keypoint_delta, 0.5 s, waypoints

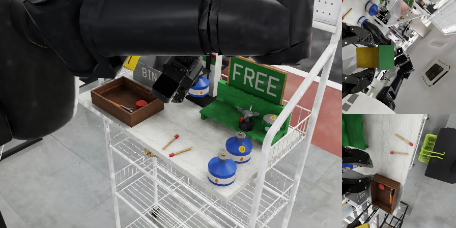R -4 534 856, -23 85 48, -84 -42 35, 19. L -113 426 906, 63 -20 -75, -66 -64 -38, 52. Camera 720, 0 57 82, 100 0 0

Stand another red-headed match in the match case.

R492578551555520373550553397 L500500500527526515473474484
